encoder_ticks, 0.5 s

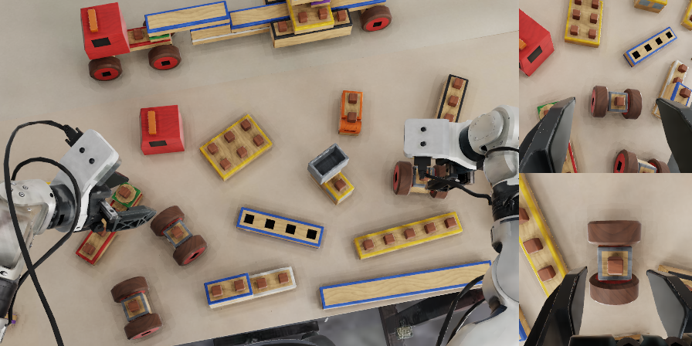R joints -77 -64 71 51 24 -2 81, 333 -258 73, 4 26 -97, 98 -18 -1, 46. L joints -103 84 -88 4 -78 46 -50, 308 152 162, 26 -63 -74, -79 -57 21, 60. Camera 70 17 929, 31 -3 -95, -10 -100 0
1175,1316,2861,2625,2324,2020,2965,46,880,3002,1051,2094,1158,2567,1477,60

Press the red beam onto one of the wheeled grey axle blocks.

1175,1316,2861,2625,2324,2020,2965,47,927,3066,1021,2025,1161,2596,1662,59
